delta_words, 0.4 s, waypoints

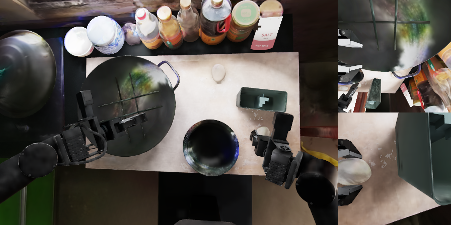R 215 845 -41, 6 95 32, 99 0 -17, 52. L -198 709 16, 63 71 32, 72 -69 11, 35. Camera 871, -14 99 5, 99 14 0

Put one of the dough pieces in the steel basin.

R up 11 tipaway 0 close 4 L right 0 tipaway 0 open 1
